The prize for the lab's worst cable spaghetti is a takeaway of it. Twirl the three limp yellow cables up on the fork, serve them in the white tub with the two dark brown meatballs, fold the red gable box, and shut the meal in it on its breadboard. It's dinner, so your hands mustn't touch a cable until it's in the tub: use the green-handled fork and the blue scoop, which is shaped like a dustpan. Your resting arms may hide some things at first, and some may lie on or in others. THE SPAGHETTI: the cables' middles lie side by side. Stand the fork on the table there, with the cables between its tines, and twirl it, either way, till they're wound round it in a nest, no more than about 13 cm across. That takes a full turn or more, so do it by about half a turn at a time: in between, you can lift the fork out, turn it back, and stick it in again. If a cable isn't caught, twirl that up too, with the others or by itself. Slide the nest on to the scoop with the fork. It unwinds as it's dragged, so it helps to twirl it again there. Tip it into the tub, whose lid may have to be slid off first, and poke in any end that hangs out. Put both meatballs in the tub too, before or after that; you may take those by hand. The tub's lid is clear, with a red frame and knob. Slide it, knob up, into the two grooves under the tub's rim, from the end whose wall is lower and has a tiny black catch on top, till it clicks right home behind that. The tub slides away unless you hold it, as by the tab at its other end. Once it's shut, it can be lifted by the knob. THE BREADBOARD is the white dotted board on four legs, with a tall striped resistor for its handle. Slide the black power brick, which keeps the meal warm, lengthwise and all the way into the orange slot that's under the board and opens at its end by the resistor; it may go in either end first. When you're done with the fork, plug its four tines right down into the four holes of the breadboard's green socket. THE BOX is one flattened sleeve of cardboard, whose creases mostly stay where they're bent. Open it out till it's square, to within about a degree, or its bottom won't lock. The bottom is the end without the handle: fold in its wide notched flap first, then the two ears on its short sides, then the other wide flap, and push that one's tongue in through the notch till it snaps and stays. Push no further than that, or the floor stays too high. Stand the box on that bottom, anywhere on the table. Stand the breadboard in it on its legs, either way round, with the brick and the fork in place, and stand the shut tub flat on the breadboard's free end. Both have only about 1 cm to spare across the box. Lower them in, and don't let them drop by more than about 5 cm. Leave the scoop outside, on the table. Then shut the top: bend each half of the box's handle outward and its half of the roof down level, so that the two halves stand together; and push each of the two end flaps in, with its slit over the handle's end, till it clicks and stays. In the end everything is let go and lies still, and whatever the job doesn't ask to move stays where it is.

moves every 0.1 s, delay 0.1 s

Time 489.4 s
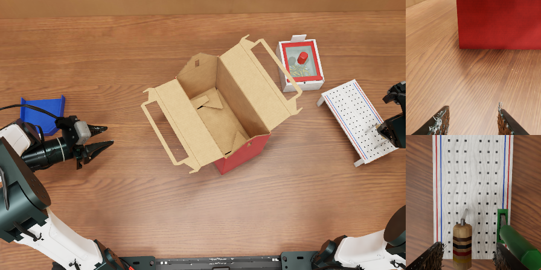C571 R611697321486594530590500543037 L442706319584534542545499411039

R492519503498501503500
R493514501498501503500
R494511499498501503500
R495507498
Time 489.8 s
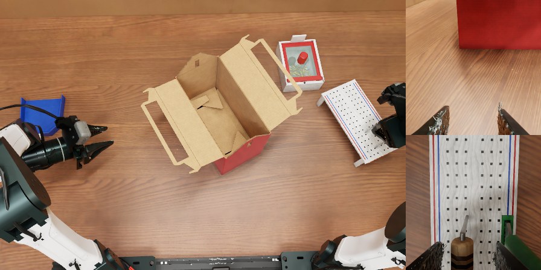C571 R610700322485594530590500543037 L442706319584534542545499411039

R497505498499501502500
R497505498
R497505498
R497505498
R497504498
R497504499
R497503499
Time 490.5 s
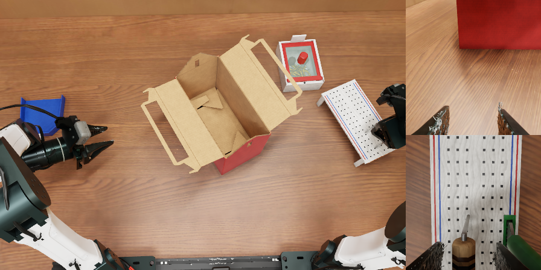C571 R610701322485594529590501543037 L442706319584534542545499411039

R497503499
R498503499
R498503500
R498502500
R498502500
R498502500
R498502500
R498502500
R498502500
R498502500500500501464
R498502500500500501464
